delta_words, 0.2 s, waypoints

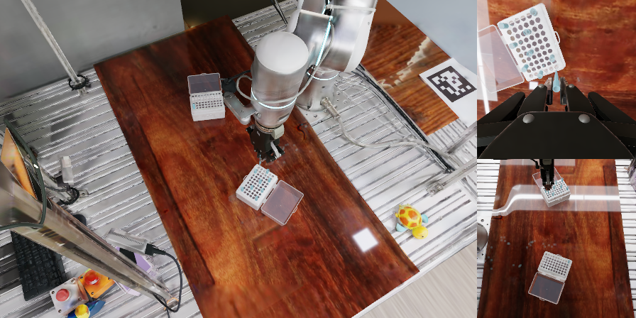R 90 865 447, 0 100 1, -57 -1 82, 9. Camera 1001, 2 89 45, 100 -2 0

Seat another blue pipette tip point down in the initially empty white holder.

R left 12 up 24 away 10 cw 3 close 9
